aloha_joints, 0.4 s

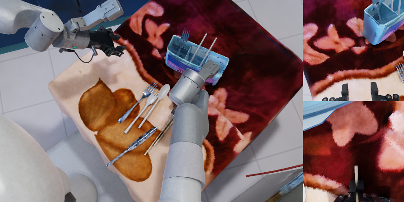R joints 53 7 -77 -52 111 50 -51, 481 -23 11, 13 3 -99, 25 -97 0, 3. L joints -26 70 59 -125 -87 24 42, 409 225 170, 66 -13 -74, -20 -98 0, 32. Camera 218 -186 1020, 18 23 -96, 79 -61 0
[-0.461, 1.219, 1.028, -2.173, -1.526, 0.419, 0.734, 0.46, 0.928, 0.130, -1.344, -0.901, 1.929, 0.877, -0.891, 0.04]

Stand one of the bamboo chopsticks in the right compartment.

[-0.461, 1.219, 1.028, -2.173, -1.526, 0.419, 0.734, 0.47, 0.953, 0.178, -1.292, -1.022, 2.037, 0.900, -1.036, 0.00]
